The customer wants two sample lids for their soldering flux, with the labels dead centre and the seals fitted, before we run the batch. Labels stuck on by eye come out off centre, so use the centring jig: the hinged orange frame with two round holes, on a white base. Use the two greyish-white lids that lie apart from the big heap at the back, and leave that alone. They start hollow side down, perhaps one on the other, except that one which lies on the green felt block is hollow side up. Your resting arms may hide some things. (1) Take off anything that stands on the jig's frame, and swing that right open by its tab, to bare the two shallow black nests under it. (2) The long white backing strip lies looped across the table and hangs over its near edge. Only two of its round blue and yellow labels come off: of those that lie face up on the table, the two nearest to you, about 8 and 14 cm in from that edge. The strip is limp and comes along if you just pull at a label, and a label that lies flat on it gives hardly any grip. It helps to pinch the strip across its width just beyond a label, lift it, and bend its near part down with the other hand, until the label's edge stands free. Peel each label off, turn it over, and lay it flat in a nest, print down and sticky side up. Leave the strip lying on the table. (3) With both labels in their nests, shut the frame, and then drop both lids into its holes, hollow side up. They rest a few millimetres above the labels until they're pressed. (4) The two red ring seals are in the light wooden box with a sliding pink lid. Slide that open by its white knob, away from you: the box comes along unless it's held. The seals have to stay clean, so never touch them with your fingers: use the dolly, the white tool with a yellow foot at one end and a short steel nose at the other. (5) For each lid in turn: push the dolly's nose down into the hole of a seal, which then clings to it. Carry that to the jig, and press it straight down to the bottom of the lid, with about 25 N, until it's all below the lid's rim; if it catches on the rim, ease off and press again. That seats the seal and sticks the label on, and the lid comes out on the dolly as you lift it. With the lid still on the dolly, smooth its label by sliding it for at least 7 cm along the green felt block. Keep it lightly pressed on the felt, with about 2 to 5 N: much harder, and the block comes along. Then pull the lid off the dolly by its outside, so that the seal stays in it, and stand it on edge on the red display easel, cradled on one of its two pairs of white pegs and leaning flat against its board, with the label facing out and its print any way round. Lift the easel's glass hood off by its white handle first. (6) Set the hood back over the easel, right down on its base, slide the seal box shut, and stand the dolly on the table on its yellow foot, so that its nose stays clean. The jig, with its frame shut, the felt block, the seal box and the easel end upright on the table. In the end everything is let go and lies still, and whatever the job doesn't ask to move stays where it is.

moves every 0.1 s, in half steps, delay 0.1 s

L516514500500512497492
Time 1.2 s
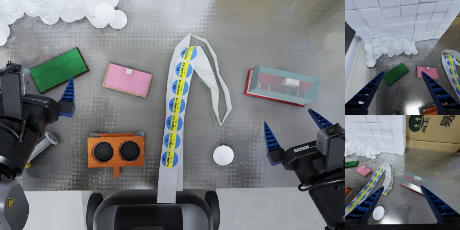C587 R566662259478558578596500528101e571647146 L434663281511559580599502485101e421658173

L531526496499524492493
L558546472501540483475e431480451
L584556451504554475479e418472433
L588562417506550477467
L584548403511540476478
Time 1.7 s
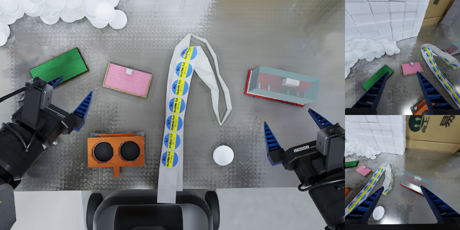C587 R566662259478558578596500528101e571647146 L450671275546551573587490452070e411654164

L578544388514528478466
L564544383515520484477
L547552372511512493466e512450385
L530560371507506501477
L508570374503506510480
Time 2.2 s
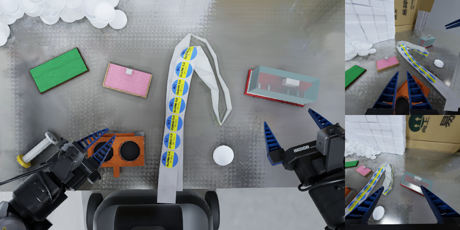C587 R566662259478558578596500528101e571647146 L466680250566534567573489433021e411647139

L487580380498504516491
L472578397494504518500
L465570412492506517500
L470548441493504512500
L476532463494502508500
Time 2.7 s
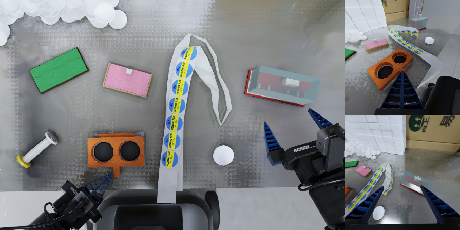C587 R566662259478558578596500528101e571647146 L463699221565544562570499428000e414634121

L490512484
L495506493
hold
hold
L511512509
L524522519
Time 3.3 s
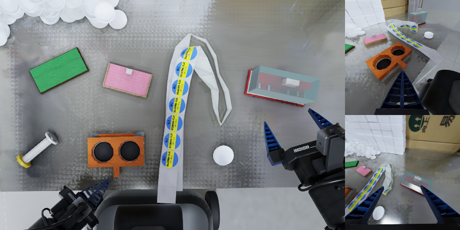C587 R566662259478558578596500528101e571647146 L461702217564546561569500428000e413632120

L533526529
L535530530
L524506521
L510480510
L504462508
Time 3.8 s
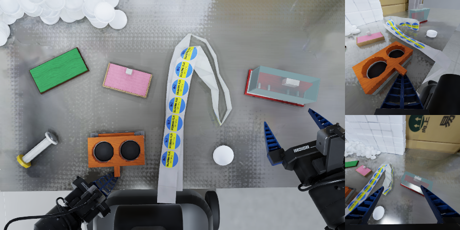C587 R566662259478558578596500528101e571647146 L467707222564547561569499428000e416639125

L501456508
L500442520
L499432527
L499426547
L497428559
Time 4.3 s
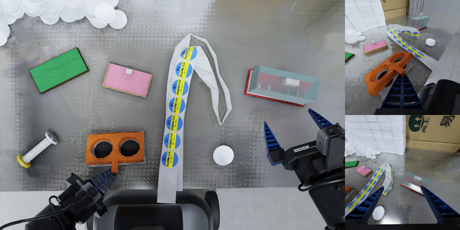C587 R566662259478558578596500528101e571647146 L467693227564547560569498428000e414638125

L498438574
L499450583
L498464590
L498476593
L498492580
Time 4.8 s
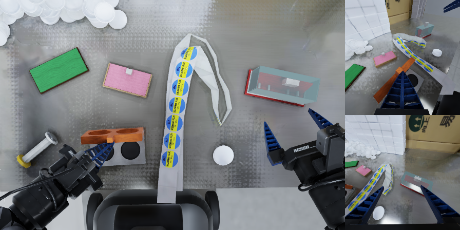C587 R566662259478558578596500528101e571647146 L467682246564547560569499428000e411647139

L498500564e484520566
L498510552e485512552
L500514546
L502512537
L501510531
